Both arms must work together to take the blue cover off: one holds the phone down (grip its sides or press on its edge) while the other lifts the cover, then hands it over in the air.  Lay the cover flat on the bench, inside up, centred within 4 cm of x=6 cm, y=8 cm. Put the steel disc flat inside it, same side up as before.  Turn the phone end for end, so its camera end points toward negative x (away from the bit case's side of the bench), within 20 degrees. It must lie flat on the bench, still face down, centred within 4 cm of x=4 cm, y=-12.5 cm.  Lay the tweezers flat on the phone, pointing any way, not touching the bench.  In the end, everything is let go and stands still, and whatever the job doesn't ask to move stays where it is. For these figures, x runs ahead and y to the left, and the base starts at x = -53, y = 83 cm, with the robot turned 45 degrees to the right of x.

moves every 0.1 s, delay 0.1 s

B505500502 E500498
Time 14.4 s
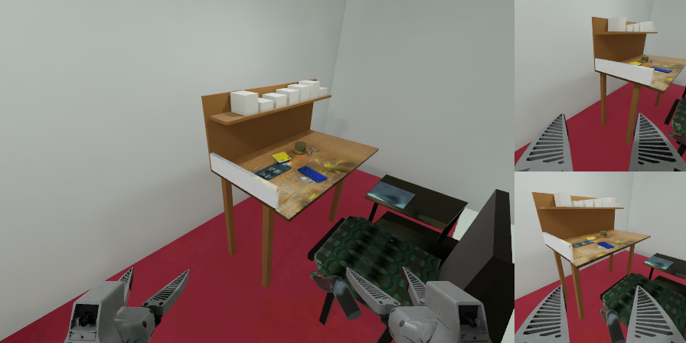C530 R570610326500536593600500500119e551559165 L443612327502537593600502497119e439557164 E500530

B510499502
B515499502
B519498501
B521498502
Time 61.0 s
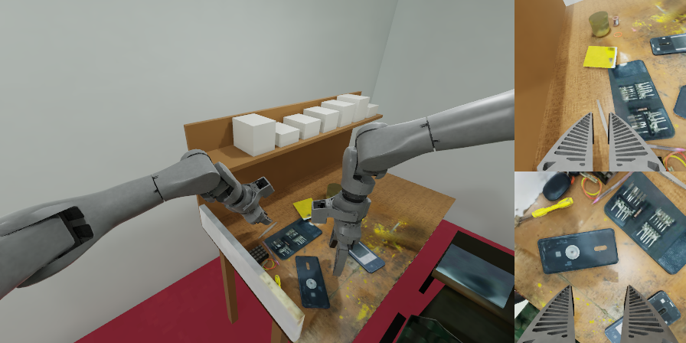C530 R560639360500600501522499598092e607518307 L508634400541578547553521418026e411552310 E500530

R524498513500520499500 L500517502492485492500
R524498512499520499500 L500518503492485492500
R523498512500519500500 L501519503492485492500e508515498
R524499512500519500500 L501515499494491495500e504504501
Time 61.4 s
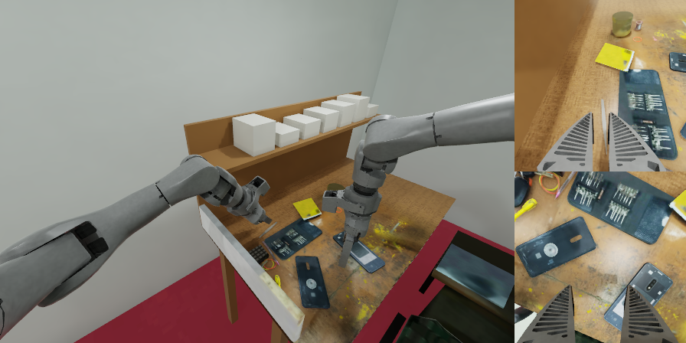C530 R569638365501600501547499588092e608521307 L507639402540578548572506430026e414560308 E500530

R524499512499520500500 L500506502498497498500
R524499512499520500500 L500501502
R524499511500520500500
R523499511500520500500e497500503
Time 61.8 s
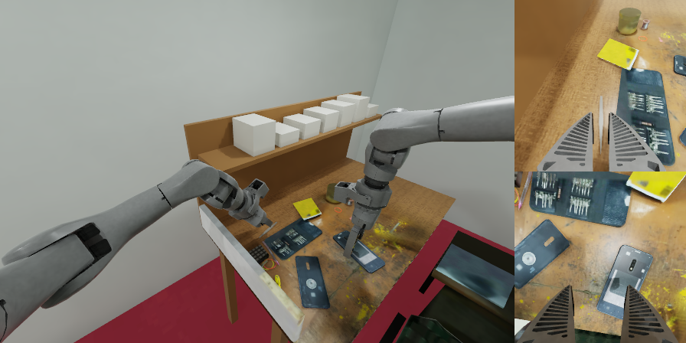C530 R578636370500600501569499572092e609523307 L508641402540579547575502434026e415560308 E500530

R523499511499519499500e494497505 Le498493503
R514496512501511499500 Le497491503
R512498509500509499500 L497497505
R513500506499511500500
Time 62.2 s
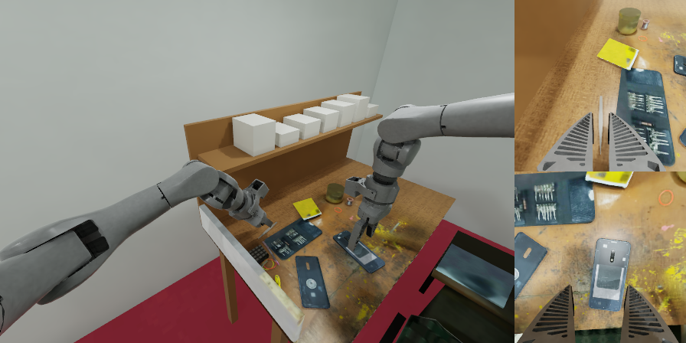C530 R585636374501600500583499555092e607523308 L508641402540578548575502434026e414559309 E500530

R510501505500509500500e495495504
R505505502500505500500e496493503 L500502499
R502503508
R500505505
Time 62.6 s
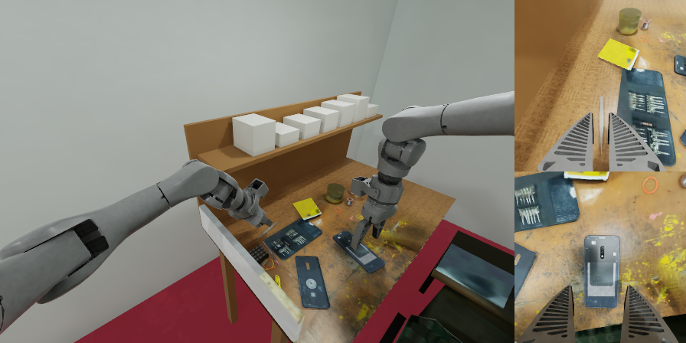C530 R589637375501600500589500546092e606523309 L507641402540578548575502434026e414558309 E500530

R500508501 Le498492503
R501509499 Le498492503
R501506499e496495503 L498497504
R501506499e496493503
